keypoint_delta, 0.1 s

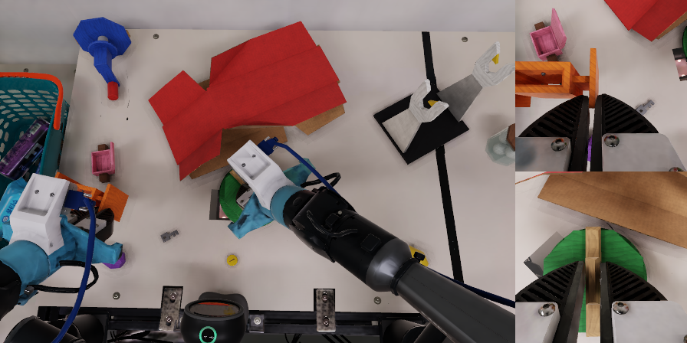R -16 629 152, -37 85 38, 73 1 69, 12. L -258 574 90, 15 85 51, 97 -4 -23, 4. Camera 700, -1 96 27, 100 1 0

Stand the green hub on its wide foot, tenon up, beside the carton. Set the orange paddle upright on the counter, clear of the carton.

R500502500510502506493501490 L494509500497496506506495505
